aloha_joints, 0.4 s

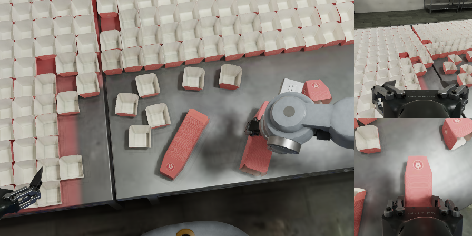R joints 1 33 -75 121 144 9 70, 325 -216 58, 14 -7 -99, -45 -89 0, 54. L joints 128 -71 -73 -135 -29 30 31, 305 335 197, 79 -23 -56, -27 -96 2, 102. Camera 98 30 1031, 30 -4 -95, -14 -99 0
[2.237, -1.245, -1.275, -2.359, -0.505, 0.515, 0.532, 1.00, 0.017, 0.577, -1.301, 2.118, 2.519, 0.150, 1.230, 0.53]

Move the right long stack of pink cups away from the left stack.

[2.237, -1.245, -1.275, -2.359, -0.505, 0.515, 0.532, 1.00, 0.053, 0.471, -1.351, 2.082, 2.410, -0.159, 1.103, 0.43]
